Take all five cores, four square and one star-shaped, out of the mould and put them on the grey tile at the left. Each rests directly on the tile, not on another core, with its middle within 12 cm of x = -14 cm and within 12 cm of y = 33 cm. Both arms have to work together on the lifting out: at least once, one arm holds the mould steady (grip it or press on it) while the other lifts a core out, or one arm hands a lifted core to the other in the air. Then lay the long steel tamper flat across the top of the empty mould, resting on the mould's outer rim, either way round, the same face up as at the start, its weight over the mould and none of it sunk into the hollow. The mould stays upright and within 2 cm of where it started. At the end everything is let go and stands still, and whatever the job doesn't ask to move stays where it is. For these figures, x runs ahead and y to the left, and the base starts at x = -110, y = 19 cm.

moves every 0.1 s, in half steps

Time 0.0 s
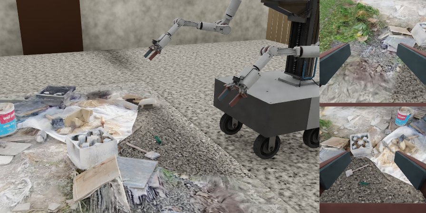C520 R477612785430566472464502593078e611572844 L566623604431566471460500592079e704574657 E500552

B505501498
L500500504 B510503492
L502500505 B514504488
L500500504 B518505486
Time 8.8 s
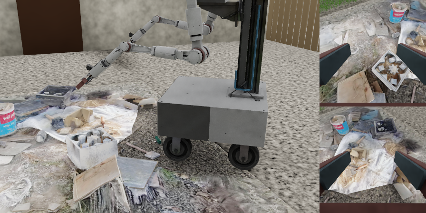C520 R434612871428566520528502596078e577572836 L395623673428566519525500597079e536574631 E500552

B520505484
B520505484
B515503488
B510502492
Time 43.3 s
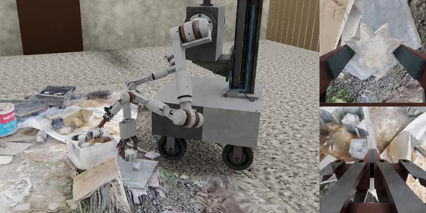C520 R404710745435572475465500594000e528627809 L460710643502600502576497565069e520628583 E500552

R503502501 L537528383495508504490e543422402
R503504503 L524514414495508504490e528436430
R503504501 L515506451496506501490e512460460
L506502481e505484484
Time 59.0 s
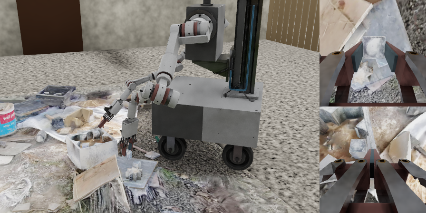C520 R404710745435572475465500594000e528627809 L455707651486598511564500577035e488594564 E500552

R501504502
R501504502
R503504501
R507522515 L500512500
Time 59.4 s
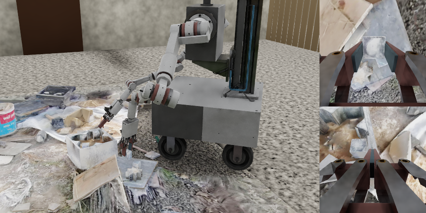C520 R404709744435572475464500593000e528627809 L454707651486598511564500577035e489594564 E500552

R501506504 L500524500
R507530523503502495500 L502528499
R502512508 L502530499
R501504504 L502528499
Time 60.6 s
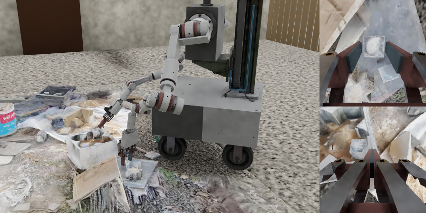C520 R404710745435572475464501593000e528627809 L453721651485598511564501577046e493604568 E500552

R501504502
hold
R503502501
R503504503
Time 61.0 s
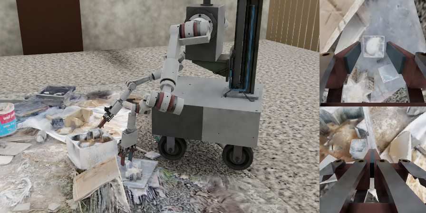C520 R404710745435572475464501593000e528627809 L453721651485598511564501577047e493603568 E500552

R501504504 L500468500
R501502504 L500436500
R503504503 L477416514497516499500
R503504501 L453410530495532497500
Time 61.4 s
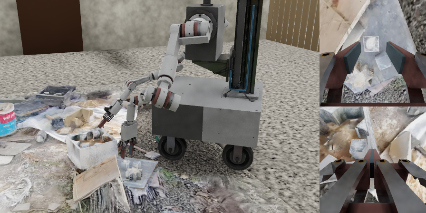C520 R404710745435572475464501593000e528627809 L452708652489599511570500572047e488598567 E500552

L424416546494536500500
R503504501 L416428553493536498500e439512551
R501504504 L414434560495536497500e440522562
R501504504 L413434562496536499500
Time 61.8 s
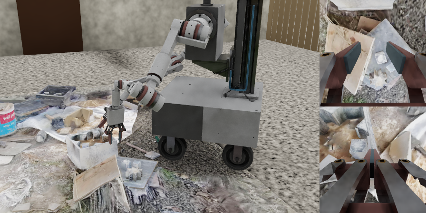C520 R404710745435572475464501593000e528627809 L436694662494599508587502549047e475598576 E500552

R503504501 L447460536498520501500
R503504501 L482486514
R501502504
R501502504
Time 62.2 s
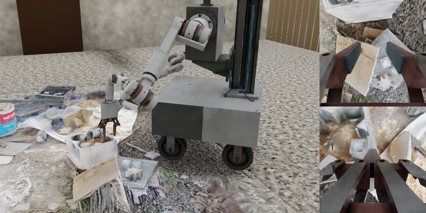C520 R404710745435572475464501593000e528627809 L430689666493599509590503544047e470598581 E500552

R503504503
R503504503
R501504504
R501504502
R503504501 L490504503498502501500e497506509
R503504501 L463512510497506503500e489518525
R503504501 L431522520497510505500e483532545
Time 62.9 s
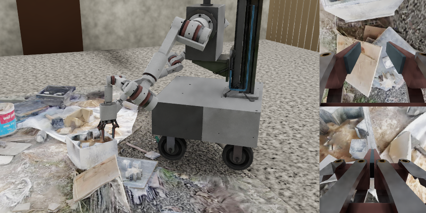C520 R404710745435572475464501593000e528627809 L427693666493600506591504541047e469601584 E500552

R503504503 L404528529496514506500e477542566
R501502502 L393532539494518506500e472548587
R501502502 L394532549495520504500e468546603
R503504503 L403532557493522498500e466540614
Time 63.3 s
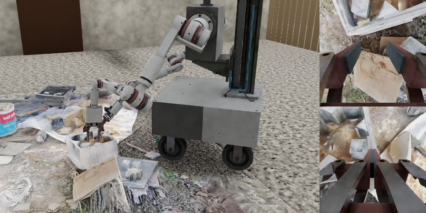C520 R404710745435572475464501593000e528627809 L405700673491600502596508527047e464609602 E500552

R503504503 L417530563494524496500e466532622
R503504501 L438524569496526493500e472522621
R503504501 L460522566497524490500e476512613
R501504504 L478516562499522490500e479504597
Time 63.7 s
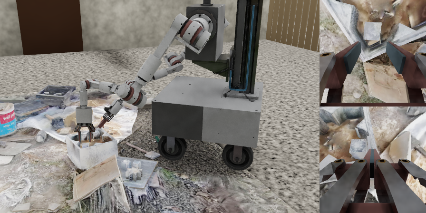C520 R404710745435572475464501593000e528627809 L393706685497600500600503508047e458614625 E500552

R501504504 L491510549499518492500e487498576
L495504531500510494500e492498547
R503502501 L498502513e496498520
R503504501 L499500504
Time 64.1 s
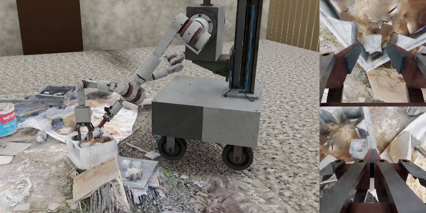C520 R404710745435572475464501593000e528627809 L392707690501600500600499501047e457614634 E500552

R503504501
R503504503
R501502504
R501504502
R503504501
R503502501
R503504503
R503504503 L501508504
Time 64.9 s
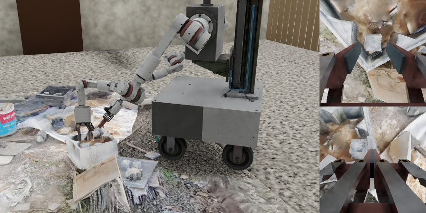C520 R404710745435572475464501593000e528627809 L392707690501600500600499501047e457614634 E500552

R503504501 L501514508500502500500
L502522506
L501526502
R501502502 L502528499
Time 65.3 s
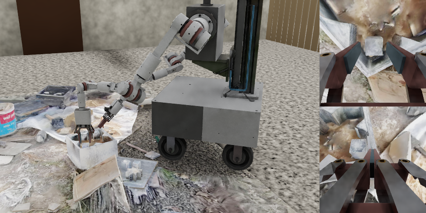C520 R404710745435572475464501593000e528627809 L392711691501600500600499501047e457614636 E500552

R501502504 L502530499
R503504503 L502528499
R503504501 L502516499498500501460
R503504501 L501504502498500501460
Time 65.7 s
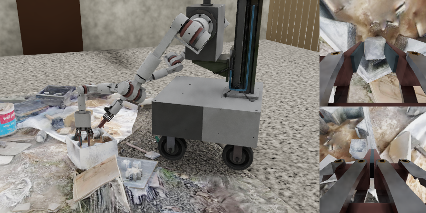C520 R404710745435572475464501593000e528627809 L391715691500600499600500500036e457615638 E500552

R503504501 L501500502500500500464
R503504501 L500500500500500500467
R501502504 L500500500500500500467
R501502504 L500500500500500500467
R503504501 L500472500
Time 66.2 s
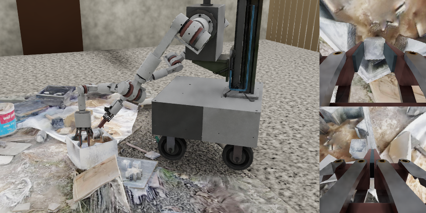C520 R404710745435572475464501593000e528627809 L392714692500600499600500500034e457615637 E500552

R503504501 L500444500
R503504501 L498434501
R501504502 L496434499
R501504502 L522422491501486502490
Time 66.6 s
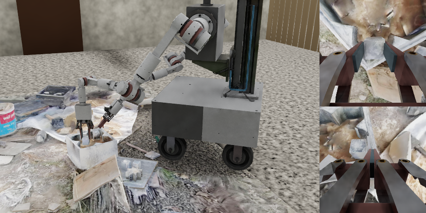C520 R404710745435572475464501593000e528627809 L394701692500600499600500502034e457614633 E500552

R503504503 L548410480501472502490
R503502503 L570422471502470499490
R503502501 L584438466500470500490
R501504502 L587442465500470500490
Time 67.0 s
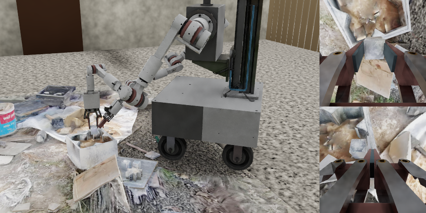C520 R404710745435572475464501593000e528627809 L409684686500600500597500526034e462616621 E500552

R503504503 L590442466500470500490
R503504501 L552466479500484500490
R503504501 L513492496
hold
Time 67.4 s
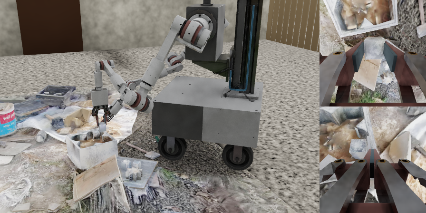C520 R404710745435572475464501593000e528627809 L419679682501600499593499536034e466619615 E500552

R501504504
R501504504
hold
R503504501
R503504501
R503502501 L513524489499498503490e514506485
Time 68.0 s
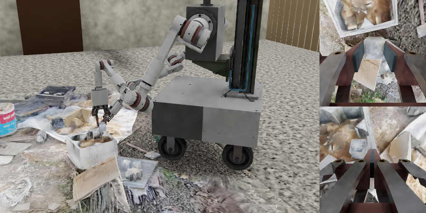C520 R404710745435572475464501593000e528627809 L418679683500600500593500536034e468620613 E500552

R503502503 L551580462495496504490e546520447
R503504503 L609638435493496504490e583526407
R501504502 L667664420e608520380
L707650424501504496490e612504379
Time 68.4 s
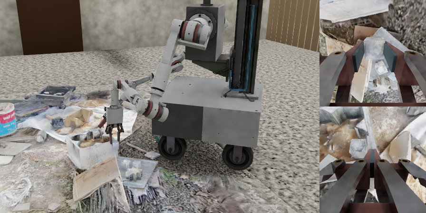C520 R404710745435572475464501593000e528627809 L442706671496600498592505538034e482623597 E500552

R503504501 L705612437503506491490e595490397
R503504503 L644562459501504491490e559488436
R501504504 L561522482e523494474
R503502501 L513504496
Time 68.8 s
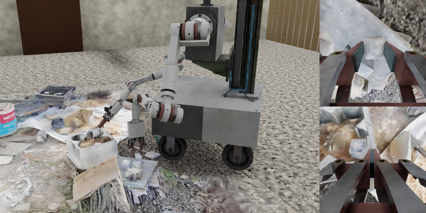C520 R404710745435572475464501593000e528627809 L467718664501600499593500536034e494622585 E500552

R503504501
R503504501
R501502502
R503504503
R503504503
R501504502
R503504501
R503502501
R503504501
R503492503 L500510500
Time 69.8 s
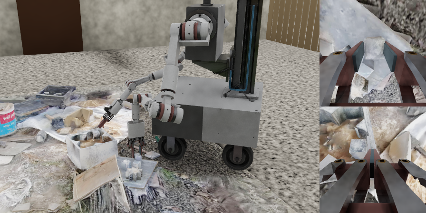C520 R404710745436572475464500593000e528627810 L466718664500600499593500536034e494622585 E500552

R506480506 L500522500
R506480506 L499522498
R501488502 L500510500500500500514e516510503
L500502500500500500514e513508502
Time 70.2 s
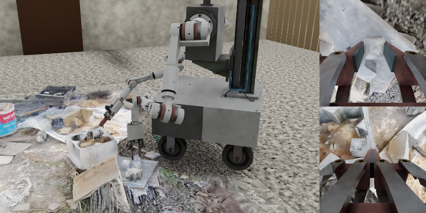C520 R405708746436573475464500593000e529628812 L465721664500600499593501536039e495623585 E500552

L501500502502500499513
hold
hold
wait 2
R526462515503500497500 L500468500
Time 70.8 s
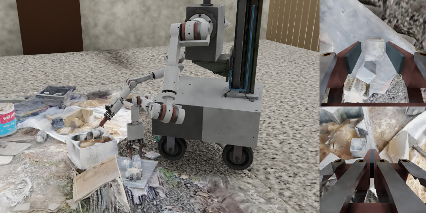C520 R407706747437574476464500593000e530629813 L466720664500600499593500536046e495623585 E500552

R550426530506500492500 L500436500
R552412538506500492500 L480418521
R552412538506500492500 L461410540503498501500
R553410535506500492500 L440418562e456512552
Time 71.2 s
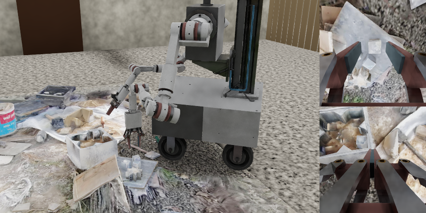C520 R419689754443579479464498593000e533631823 L462704669501600499593500537046e490621587 E500552

R553408535506500492500 L432432570503498503500e451518569
R530446520 L458462547
R504486507 L486488515
hold
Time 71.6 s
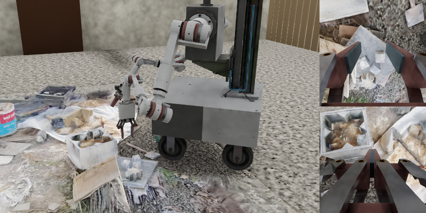C520 R424679758444581481464497593000e534631828 L453696677498600502593501537046e484623595 E500552

hold
hold
L493502504e497502505
L471508514501498502500e495508516
L442512523500496506500e490514535
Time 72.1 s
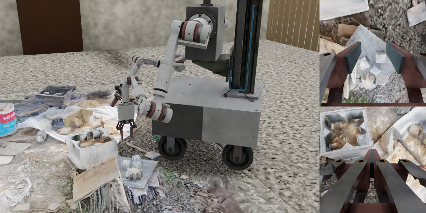C520 R424679758444581481464497593000e534631828 L451698678498600500592501538046e484624598 E500552

L417516536501494508500e486518553
L400518547501494510500e481522569
L386518556501492510500e477522583
L381516562502492508500e473518597
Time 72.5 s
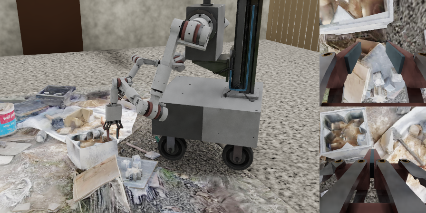C520 R424679757444581481464497593000e534631828 L429703687492600500590507542046e480629613 E500552

L383512568502492506500e470512609
L391510573501494504500e469506619
L404508580e469496626
L420506585501498497500e470488628
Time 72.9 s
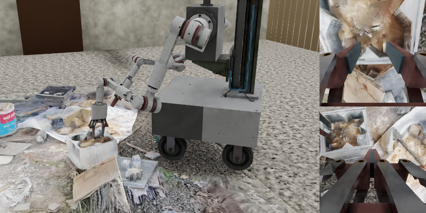C520 R424679757444581481464497593000e534631828 L407706701490599500589509545046e474629637 E500552

L440504587501500496500e472478627
L460502589500502494500e478472621
L479502589501506491500e482466613
L494498586501508491500e487464601
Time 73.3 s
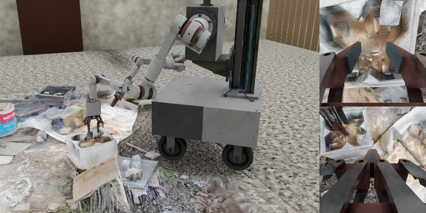C520 R424680757444581481464497593000e534631828 L400707719495600500590504543046e469624660 E500552

L504496577501508491500e492466587
L511498566502508493500e496470571
L512498549500506494500e498476551
L509498529e497484530
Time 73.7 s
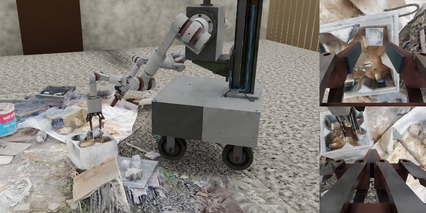C520 R424680757444581481464497593000e534631828 L402707730500600501592500538046e468618674 E500552

L502496512e499496511
hold
hold
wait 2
L499504504
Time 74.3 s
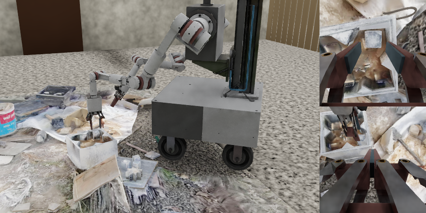C520 R424680757444581481464497593000e534631828 L402707731500600501592500538046e468617675 E500552

L500506506
L499506504
L496506506
L496506506500498500500e486490496
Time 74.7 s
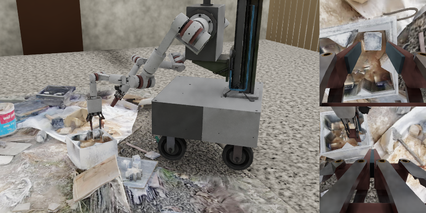C520 R424680757444581481464497593000e534631828 L402708733500600501592499538046e467616676 E500552

L499502504e486492490
L497504499
L497508497
L500508500
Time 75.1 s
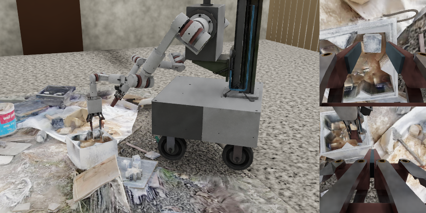C520 R424680758444581481464497593000e534631828 L401709733500600501592499539046e466615676 E500552

L500508500
L500508500
L500504500e491496490
Le491496490
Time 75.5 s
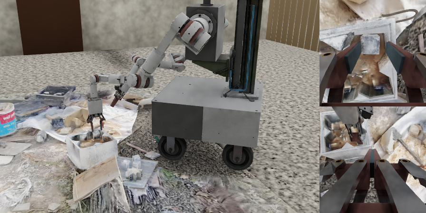C520 R424680758444581481464497593000e534631828 L402711734501600501592499539046e465615675 E500552

L497500497
hold
hold
hold
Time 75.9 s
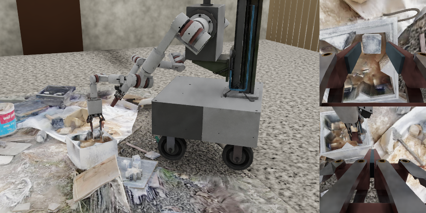C520 R424680758444581481464497593000e534631828 L402711733500600501592499539046e465615675 E500552

L497502499
L494504496
L497506497
L500506500
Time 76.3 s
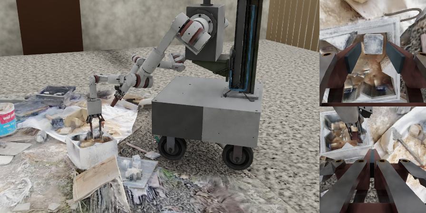C520 R424680758444581481464497593000e534631828 L401711733500600501592500539046e464614675 E500552

L500506500
L500508500
L500508500e491494490
L499506498e488494489
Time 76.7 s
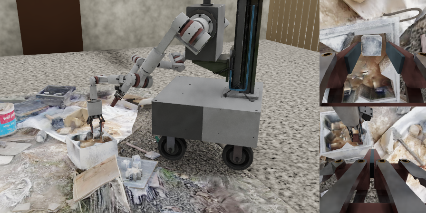C520 R424680758444581481464497593000e534631828 L401713733500600501592499539046e464614675 E500552

L497506497
L499508498
L500504500
hold
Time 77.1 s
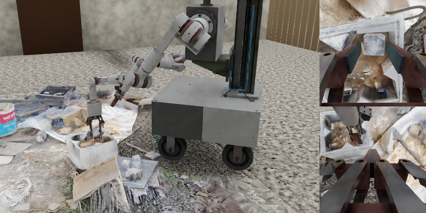C520 R424680758444581481464497593000e534631828 L401714732500600501592500539046e463613674 E500552

hold
hold
L500510500
L500518500
L502512499500500500460
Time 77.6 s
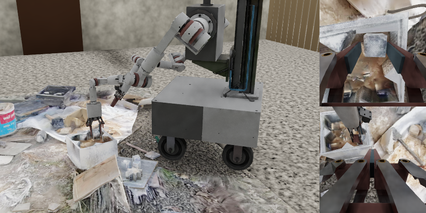C520 R424680758444581481464497593000e534631828 L401716732500600501592499539041e463613675 E500552

L500504500500500500460
L500502500500500500465
L500500500500500500465
L500500500500500500465
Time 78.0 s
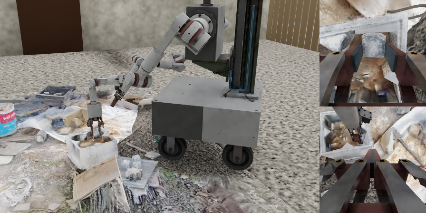C520 R424680758444581481464497593000e534631828 L401716732500600501592499539036e463613675 E500552

L500472500
L500444500
L497434503
L498436501
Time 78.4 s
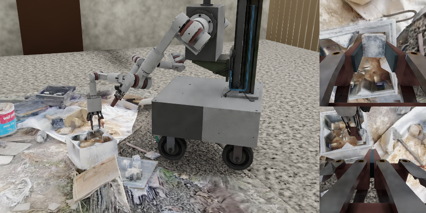C520 R424680758444581481464497593000e534631828 L401705733500600501592499539036e463614671 E500552

L514424479501488502490
L530412457500478500490e506534429
L541420438503476501490e514540420
L549436425501474502490
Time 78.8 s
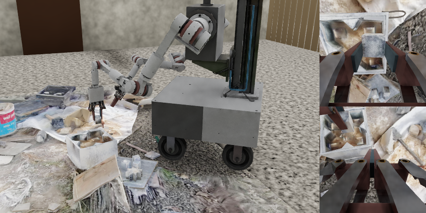C520 R424680758444581481464497593000e534631828 L408687724499600501585500553036e465620659 E500552

L557444423500474500490
L555442423500476500490
L555442423500474500490
L554442426500474500490
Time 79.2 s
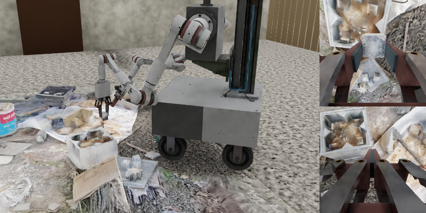C520 R424680758444581481464497593000e534631828 L420675707499600501573500568036e472628648 E500552

L531468458502486499490
L507492489
hold
hold
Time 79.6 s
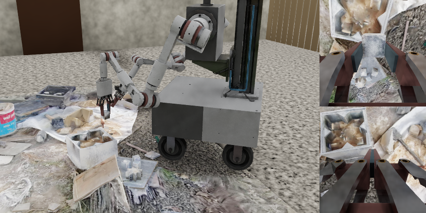C520 R424680757444581481464497593000e534631827 L422672703499600501570500572036e475630643 E500552

L506526485e514510479
L526590443501496502490e549530423
L559656390e591544359
L598686350496498499490e618534320
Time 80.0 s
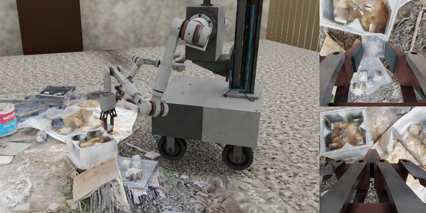C520 R424680758444581481464497593000e534631828 L429694690497600503569500573036e486635626 E500552

L620672341e624510319
L622632363497504497490e605488346
L588578410499506496490e566482400
L538530460e525490460
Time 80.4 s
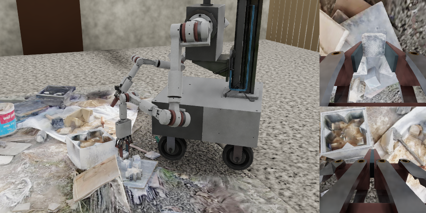C520 R423680757445581481464497593000e534631827 L450718666500600501570500571036e505635598 E500552

L508506491
hold
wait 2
L500512500
L500524500
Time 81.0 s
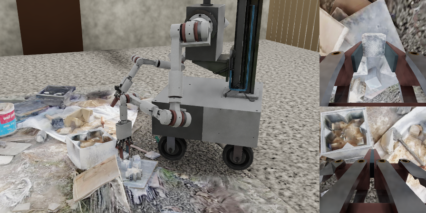C520 R423680757445581481464497593000e533631827 L450719665499600501570500571036e506634598 E500552

L500520500
L500508500500500500514
L500502500500500500513
L500500500500500500512
